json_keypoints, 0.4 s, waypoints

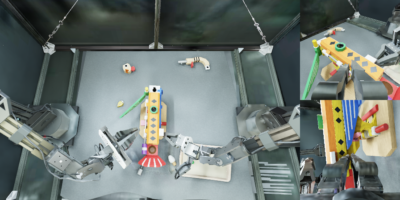R -52 -26 115, 38 85 -38, -12 -36 -93, 0. L -52 81 202, 60 -71 -37, -76 -65 2, 0. Camera -146 29 828, 32 1 -95, 1 -100 0
{"right": {"points": [-97.6, -127.0, 160.5, -50.9, -21.9, 124.7, -53.3, -29.1, 106.1]}, "left": {"points": [-123.7, 166.0, 246.3, -59.3, 74.4, 202.1, -44.1, 87.4, 201.8]}}

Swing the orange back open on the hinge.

{"right": {"points": [-96.5, -121.7, 197.6, -49.7, -16.6, 162.2, -52.2, -23.6, 143.7]}, "left": {"points": [-121.7, 163.8, 245.1, -57.8, 71.8, 200.7, -42.5, 84.8, 200.4]}}
